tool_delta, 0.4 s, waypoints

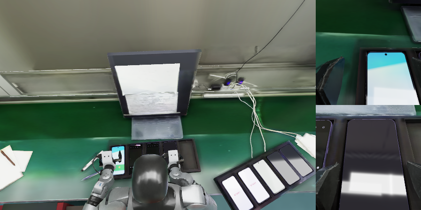R 59 1053 361, -8 59 80, 100 0 10, 80. L -265 1011 365, -8 42 90, 100 0 9, 79. Camera 1086, -1 83 56, 100 2 0

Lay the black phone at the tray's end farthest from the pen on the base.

R496501502500499499500 L500500500500500500501
